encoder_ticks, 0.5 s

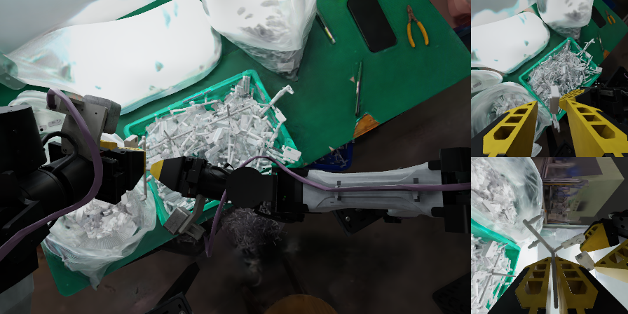R joints 59 93 47 40 11 -90, 275 89 221, 66 74 -10, 5 9 99, 4. L joints -24 91 104 -74 19 12, 310 112 289, 29 -48 -83, -68 -71 17, 40. Camera 152 0 749, 15 -8 -99, -48 -88 0
2722,3106,2587,2502,2169,1020,4,1771,3088,3235,1209,2259,2181,40

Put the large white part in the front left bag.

2722,3106,2583,2513,2169,1020,0,1759,3084,3198,1265,2259,2169,40
